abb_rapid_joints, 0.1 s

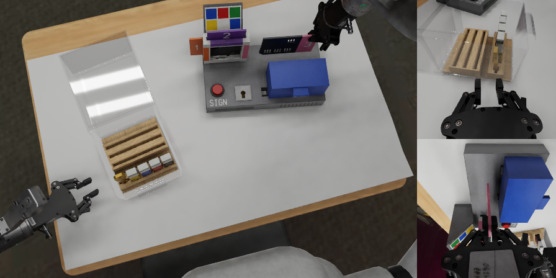R joints 113 50 -131 -74 -132 -17 -65, 491 -304 153, 7 31 -95, -98 19 -1, 4. L joints -83 80 135 -93 -63 -38 -40, 324 235 66, 30 -89 -34, -95 -32 0, 22. Camera 116 32 1058, 24 -7 -97, -27 -96 0
T_ROB_R: MoveAbsJ [113.4,49.6,-130.9,-73.9,-132.1,-16.5,-64.6], vmax, fine, tool0;
T_ROB_R: g_MoveTo 4.0;
T_ROB_L: MoveAbsJ [-82.6,79.8,135.2,-93.0,-62.9,-38.2,-40.4], vmax, fine, tool0;
T_ROB_L: g_MoveTo 21.8;

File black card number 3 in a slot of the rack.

T_ROB_R: MoveAbsJ [121.1,55.6,-130.5,-80.2,-134.0,-15.7,-67.5], vmax, fine, tool0;
T_ROB_R: g_MoveTo 0.0;
T_ROB_L: g_MoveTo 22.3;
